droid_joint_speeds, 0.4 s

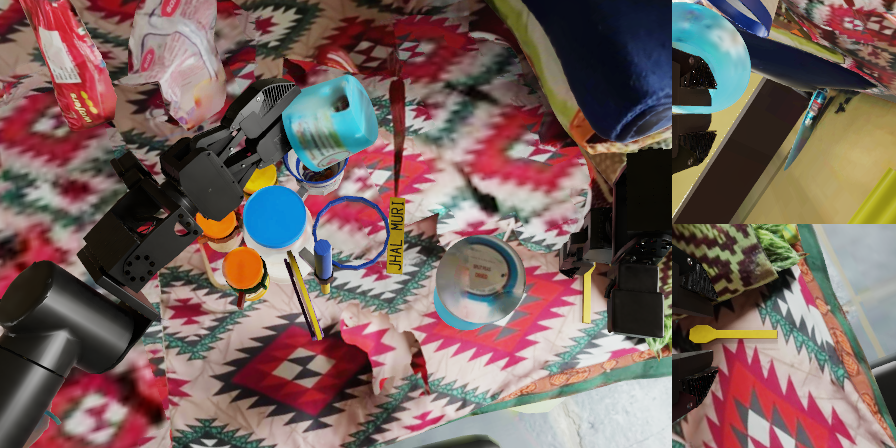R joints -60 -79 87 -109 34 -29 68, 299 -394 66, -7 -16 -98, 38 91 -18, 31. L joints -30 36 -47 -90 166 21 6, 531 -31 270, 53 -85 2, 45 30 84, 6. Camera 158 6 865, 34 -8 -94, -23 -97 0

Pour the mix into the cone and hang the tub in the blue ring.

[0.00, 0.00, 0.00, 0.00, 0.00, 0.00, 0.00, 0.62, 0.08, -0.12, 0.11, 0.26, 0.02, 0.30, -0.07, 1.00]
